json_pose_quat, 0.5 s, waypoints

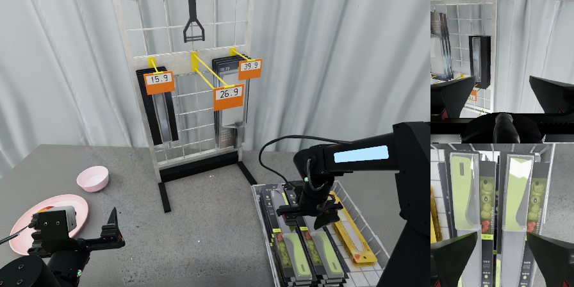R 279 -254 148, -3 -1 -100, -3 100 0, 67. L 248 254 299, 99 -1 -10, 0 100 -6, 86. Camera -57 3 709, 80 -4 -60, -6 -100 -1
{"right": {"position": [0.279, -0.254, 0.148], "rotation": [0.017, 0.016, -1.000, 0.003], "gripper": 0.067}, "left": {"position": [0.248, 0.254, 0.299], "rotation": [0.670, -0.018, 0.741, -0.021], "gripper": 0.086}}

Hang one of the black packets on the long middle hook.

{"right": {"position": [0.273, -0.234, 0.118], "rotation": [0.008, 0.002, -1.000, 0.003]}}
